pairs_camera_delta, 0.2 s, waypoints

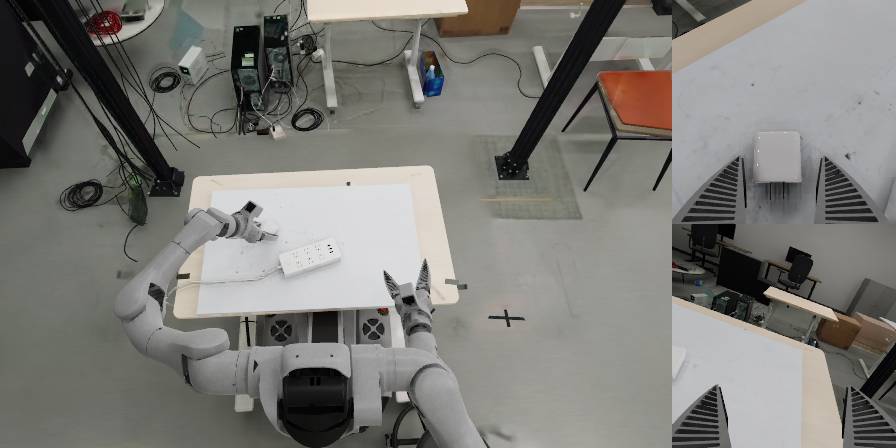R 216 137 1283, -1 -61 79, 93 -29 -21, 119. L -257 27 1536, 32 9 94, 79 53 -32, 77. Camera 1375, -1 -49 -87

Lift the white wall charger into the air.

L: position x=-2 y=-4 z=+0 rotation rx=+0.9 ry=-0.7 rz=-0.6 grip=-74
